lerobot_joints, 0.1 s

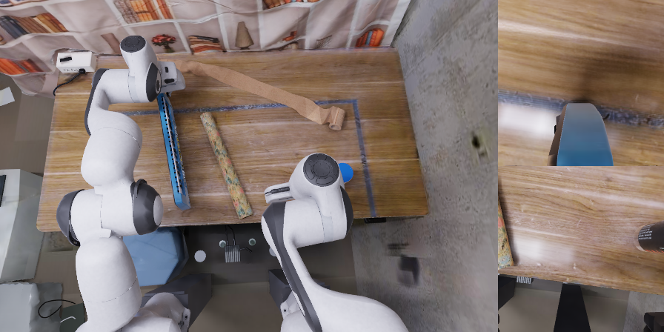R joints 5 -36 3 -156 0 121 45, 344 -206 309, 2 -3 -100, 13 -99 3, 78. L joints -1 50 0 -68 1 118 34, 758 236 153, -2 1 -100, 16 -99 -1, 45. Camera 199 -47 1152, 26 -2 -96, -6 -100 1
{"right_j1.pos": 4.8, "right_j2.pos": -35.7, "right_j3.pos": 3.0, "right_j4.pos": -156.2, "right_j5.pos": 0.3, "right_j6.pos": 121.4, "right_j7.pos": 44.8, "right_grip.pos": 100, "left_j1.pos": -1.0, "left_j2.pos": 50.2, "left_j3.pos": -0.4, "left_j4.pos": -68.1, "left_j5.pos": 0.8, "left_j6.pos": 117.6, "left_j7.pos": 34.2, "left_grip.pos": 58}

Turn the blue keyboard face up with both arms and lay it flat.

{"right_j1.pos": 8.4, "right_j2.pos": -29.1, "right_j3.pos": 4.4, "right_j4.pos": -152.5, "right_j5.pos": 2.5, "right_j6.pos": 123.4, "right_j7.pos": 42.6, "right_grip.pos": 100, "left_j1.pos": -1.0, "left_j2.pos": 51.2, "left_j3.pos": 0.9, "left_j4.pos": -66.1, "left_j5.pos": 1.3, "left_j6.pos": 116.5, "left_j7.pos": 32.3, "left_grip.pos": 38}
